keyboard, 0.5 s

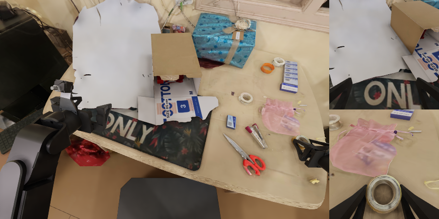R 515 530 163, 0 57 82, 100 0 0, 50. L -216 380 237, 22 50 84, 97 0 -25, 99. Base. Camera 552, 0 87 49, 100 0 0

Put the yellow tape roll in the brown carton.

R> a19 r52 w10 i1 q1 x43
